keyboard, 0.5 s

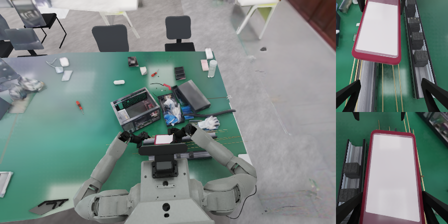R -7 1238 584, -70 72 -1, -3 -3 100, 82. L -168 1241 553, 77 64 5, 6 0 -100, 89. Camera 1382, -2 83 56, 100 2 0

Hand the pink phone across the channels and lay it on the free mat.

R> a1 f2 s2 x41 L> a1 w1 x1
